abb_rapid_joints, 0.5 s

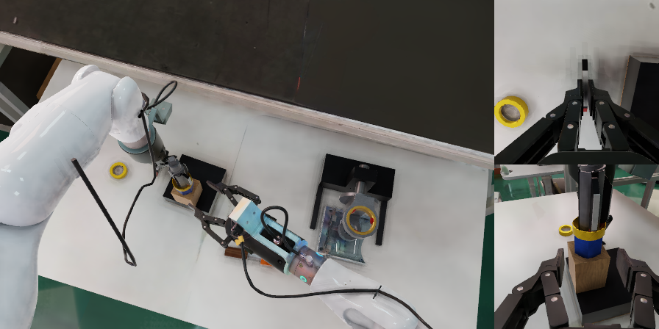R joints 51 -63 -65 71 -31 -22 -27, 436 142 135, 41 87 -27, 91 -42 1, 56. L joints -106 78 136 -25 53 60 -90, 524 283 28, 13 6 -99, -7 -99 -7, 6. Camera 232 5 931, 34 7 -94, 20 -98 0
T_ROB_R: MoveAbsJ [51.0,-63.2,-65.4,70.9,-31.2,-22.0,-27.1], vmax, fine, tool0;
T_ROB_R: g_MoveTo 55.6;
T_ROB_L: MoveAbsJ [-105.9,77.5,135.6,-25.3,52.6,59.7,-90.3], vmax, fine, tool0;
T_ROB_L: g_MoveTo 5.9;

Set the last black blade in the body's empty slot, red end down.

T_ROB_R: g_MoveTo 56.1;
T_ROB_L: MoveAbsJ [-108.9,59.3,124.0,-29.8,43.6,65.2,-65.4], vmax, fine, tool0;
T_ROB_L: g_MoveTo 0.0;
